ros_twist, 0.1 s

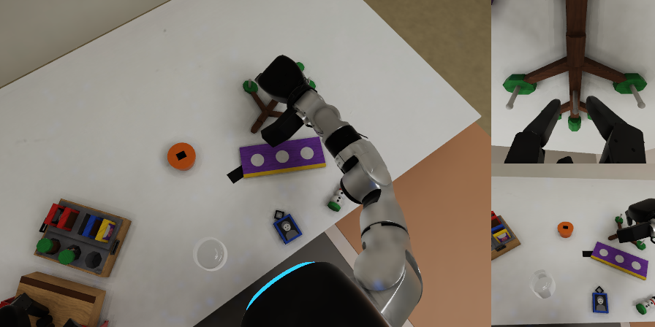R 439 -281 32, 17 -39 -90, 92 39 1, 33, tips -4 78 146, 1 128 143, -47 55 75. L 260 392 70, -1 0 -100, 100 -7 -1, 18, tips 11 88 133, 12 125 132, 55 59 66. Camera 116 21 765, 28 -17 -95, -54 -84 -1

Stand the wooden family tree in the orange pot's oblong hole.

right_twist: {linear: {x: 0.000, y: 0.000, z: 0.000}, angular: {x: 0.00, y: 0.00, z: 0.00}}
right_gripper: {position: 0.031}
right_thumb: {thumb_x: 0.000, thumb_y: 0.000, thumb_z: 0.000}
right_index: {index_x: 0.000, index_y: 0.000, index_z: 0.000}
right_middle: {middle_x: 0.000, middle_y: 0.000, middle_z: 0.000}
left_twist: {linear: {x: -0.003, y: 0.001, z: -0.009}, angular: {x: 0.39, y: 0.32, z: -0.09}}
left_gripper: {position: 0.007}
left_thumb: {thumb_x: 0.000, thumb_y: 0.000, thumb_z: 0.000}
left_index: {index_x: 0.000, index_y: 0.000, index_z: 0.000}
left_middle: {middle_x: 0.000, middle_y: 0.000, middle_z: 0.000}
